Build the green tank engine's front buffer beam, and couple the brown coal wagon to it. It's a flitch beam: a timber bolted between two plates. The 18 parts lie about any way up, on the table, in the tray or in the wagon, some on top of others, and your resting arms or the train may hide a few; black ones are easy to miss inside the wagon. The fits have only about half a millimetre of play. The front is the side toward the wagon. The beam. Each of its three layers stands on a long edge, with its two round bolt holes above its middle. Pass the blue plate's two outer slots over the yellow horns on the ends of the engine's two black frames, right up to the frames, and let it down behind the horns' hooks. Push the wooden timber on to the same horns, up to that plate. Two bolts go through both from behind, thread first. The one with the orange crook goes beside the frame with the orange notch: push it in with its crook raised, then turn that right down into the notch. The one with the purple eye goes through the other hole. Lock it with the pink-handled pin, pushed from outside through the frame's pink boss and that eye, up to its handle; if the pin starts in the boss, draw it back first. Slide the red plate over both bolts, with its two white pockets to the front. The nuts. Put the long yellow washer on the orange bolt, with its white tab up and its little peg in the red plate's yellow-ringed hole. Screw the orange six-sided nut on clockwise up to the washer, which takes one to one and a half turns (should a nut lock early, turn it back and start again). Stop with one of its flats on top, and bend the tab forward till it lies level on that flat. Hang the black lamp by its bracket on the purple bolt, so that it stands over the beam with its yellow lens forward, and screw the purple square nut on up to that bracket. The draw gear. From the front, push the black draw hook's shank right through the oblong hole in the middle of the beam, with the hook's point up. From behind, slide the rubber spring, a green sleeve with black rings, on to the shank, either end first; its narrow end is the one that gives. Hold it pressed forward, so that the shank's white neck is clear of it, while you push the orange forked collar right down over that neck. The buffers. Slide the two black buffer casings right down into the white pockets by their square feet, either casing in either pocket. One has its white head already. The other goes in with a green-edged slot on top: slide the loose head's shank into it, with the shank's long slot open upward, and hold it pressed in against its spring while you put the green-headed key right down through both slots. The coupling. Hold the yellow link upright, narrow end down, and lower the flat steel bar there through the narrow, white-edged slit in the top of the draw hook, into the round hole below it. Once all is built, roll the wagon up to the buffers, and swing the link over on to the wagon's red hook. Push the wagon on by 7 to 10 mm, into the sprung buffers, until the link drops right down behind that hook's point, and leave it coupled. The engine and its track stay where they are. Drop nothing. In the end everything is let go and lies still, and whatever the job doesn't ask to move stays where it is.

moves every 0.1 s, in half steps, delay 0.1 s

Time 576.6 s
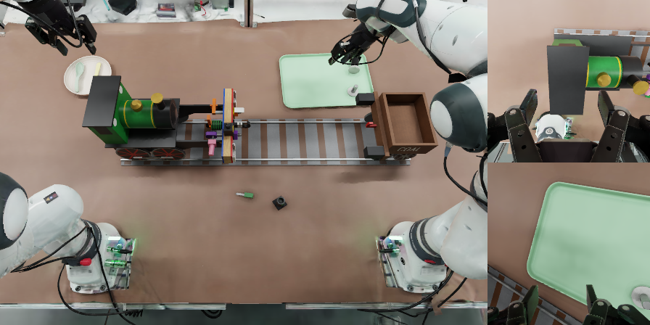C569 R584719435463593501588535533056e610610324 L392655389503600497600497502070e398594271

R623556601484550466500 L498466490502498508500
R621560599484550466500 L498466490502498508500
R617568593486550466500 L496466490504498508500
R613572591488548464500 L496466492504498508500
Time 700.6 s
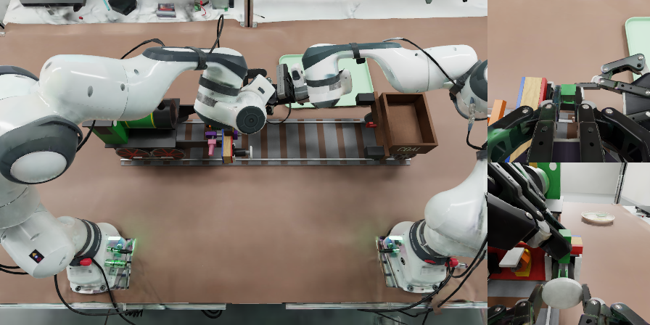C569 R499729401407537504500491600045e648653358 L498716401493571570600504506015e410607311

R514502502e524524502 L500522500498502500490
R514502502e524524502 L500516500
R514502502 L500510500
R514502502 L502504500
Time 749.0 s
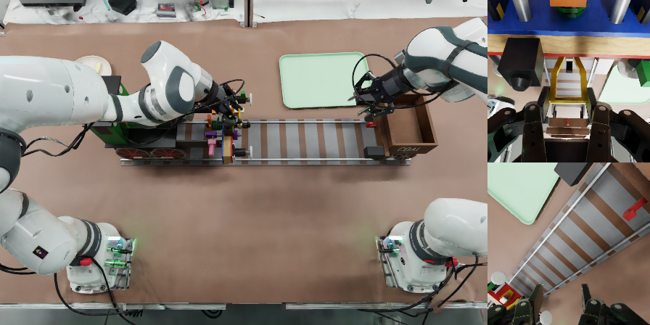C569 R584700375448585499561537430045e625591268 L496712374557582498499502600042e395596300

R656498497522450464500
R656498499520448462500
R660498499518448462500
R662498499514446462500
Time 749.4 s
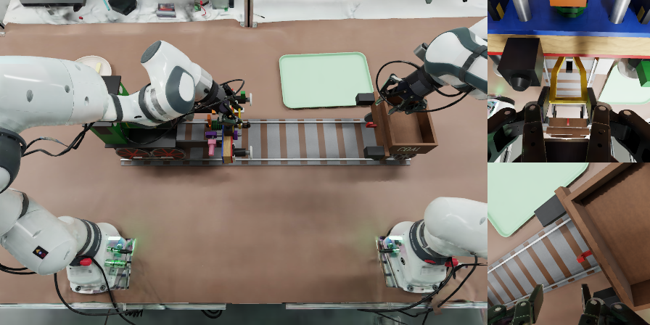C569 R610701374467594499584529454045e626592264 L496712374557582498499502600042e395596300

R662496499512446462500
R662496499510446462500
R660496501508444462500
R642510505508450466500e518496510
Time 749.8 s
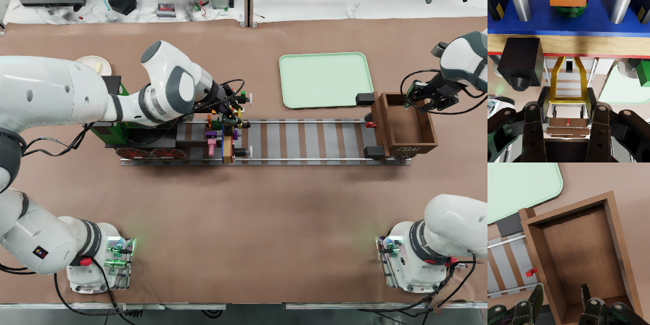C569 R634701373485599498597514478045e626592264 L497712374557582498499502600042e395596300

R622524509506456470500e522494518
R580548511506470480500
R544566512504480488500
R522556516502486492500
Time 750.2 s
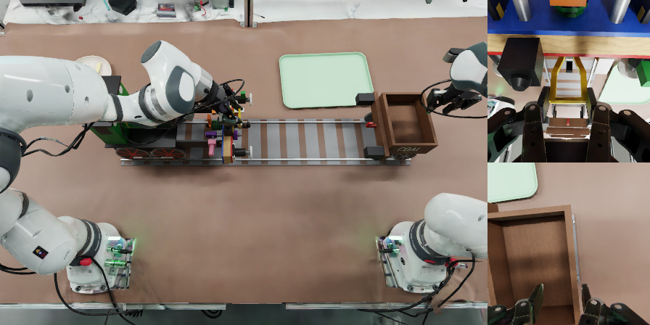C569 R650704372498600500600502495045e627592264 L497712374557582498499502600042e395596300

R514538518500488494500
R510520522500490496500
R508508524500490496500
R508504524500492496500
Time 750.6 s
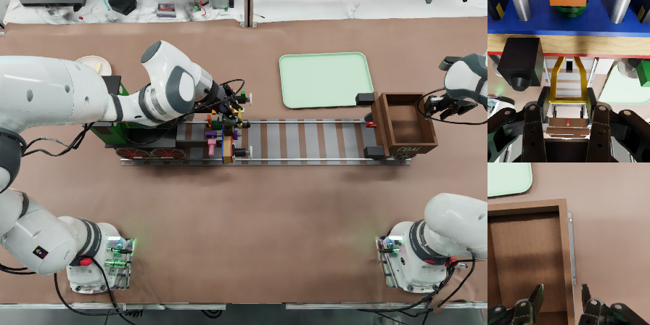C569 R651710371499600500600501497045e628591266 L497712374557582498499502600042e395596300

R508504524500492496500
R508504524500492496500
R508504524500492496500
R508504524500492496500
R504504524500492498500
R502502522
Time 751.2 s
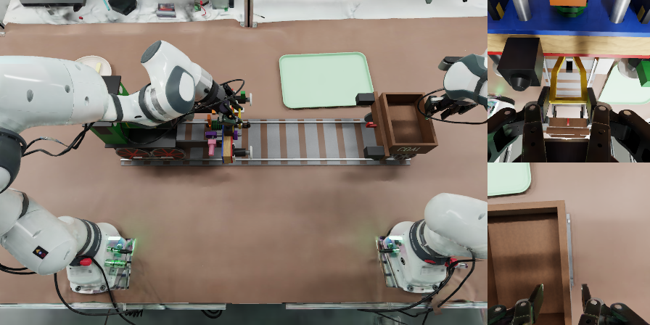C569 R652710372500600500600500499045e628591267 L497712374557582498499502600042e395596300

R500502516
R502500510
R502498506
R502498504
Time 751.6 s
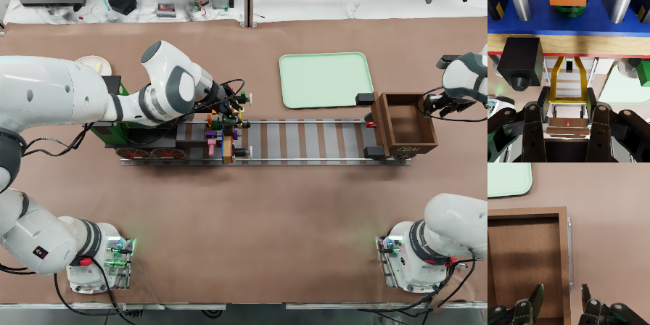C569 R652711374500600499600500500045e629591269 L497712374557582498499502600042e395596300

R500496504
R500496504
R500496504
R500496504
R500496504
R500498504
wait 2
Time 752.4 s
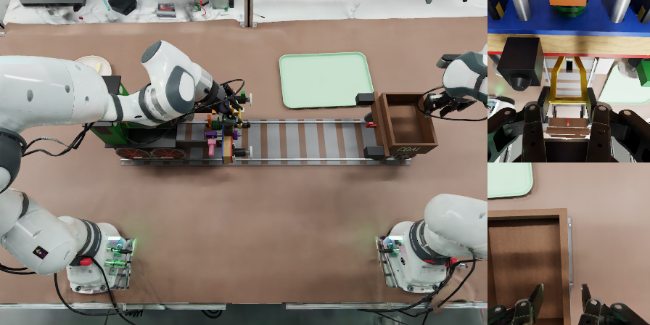C569 R652710374500600500600500501045e629591269 L497712374557582498499502600042e395596300

hold
hold
R502514500500500500489
R504528502500500500489
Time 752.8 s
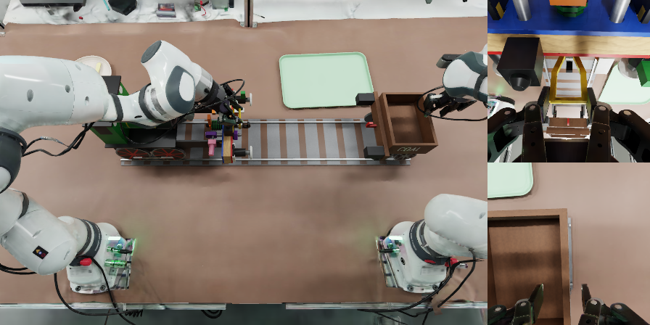C569 R652710374500600500600500501045e629591269 L497712374557582498499502600042e395596300

R504540502500500500489
R504550498
R504554494
R502554492
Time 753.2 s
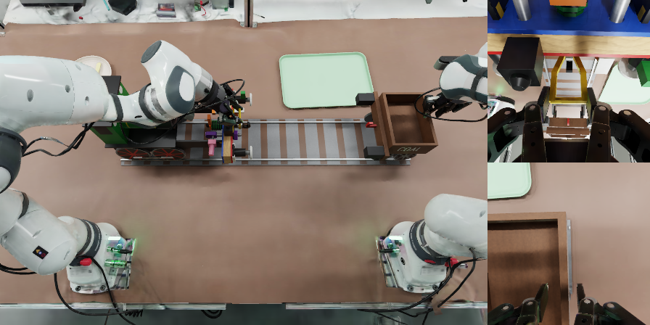C569 R653715376500600500600500501034e631590273 L497712374557582498500502600042e395596300

R502538490
R500524490
R500510490
R500504490
